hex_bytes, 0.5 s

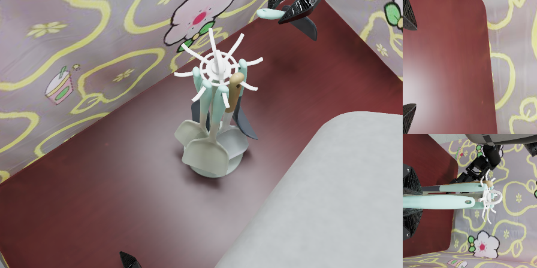R 121 523 362, -64 33 -70, -74 1 67, 18. L -204 793 -18, -38 60 70, 89 2 46, 92. Camera 874, 0 96 29, 100 0 0

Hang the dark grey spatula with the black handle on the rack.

87D7FB8827EC7FC80BFFF800800800800800800000
